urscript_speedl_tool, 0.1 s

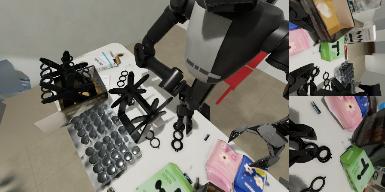R 230 730 252, 4 74 -67, -100 0 -6, 23. L 368 557 103, -72 57 -38, -45 3 89, 92. Camera 786, 0 82 57, 100 0 0

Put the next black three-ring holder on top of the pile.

speedl(in_tool([0.023, -0.024, -0.049, 0.02, 0.61, -0.06]), a=5) # right
rq_move(188) # right
speedl(in_tool([0.000, 0.000, 0.000, 0.00, 0.00, 0.00]), a=5) # left
rq_move(0) # left
